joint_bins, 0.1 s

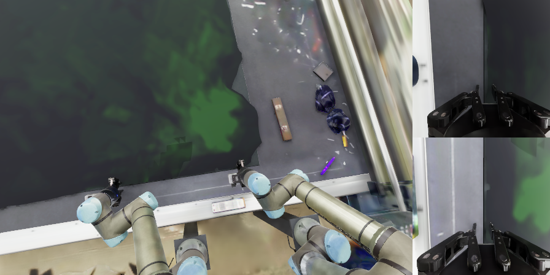R joints 117 -76 131 -156 -96 118, 371 8 25, 22 0 -98, 98 0 22, 35. L joints 117 -77 130 -156 -96 117, 375 620 26, 23 0 -97, 97 1 23, 35. Camera 372 266 1057, 19 -11 -98, -14 -99 8

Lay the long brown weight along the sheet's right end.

128 122 126 135 128 128 100 128 123 126 134 128 128 109
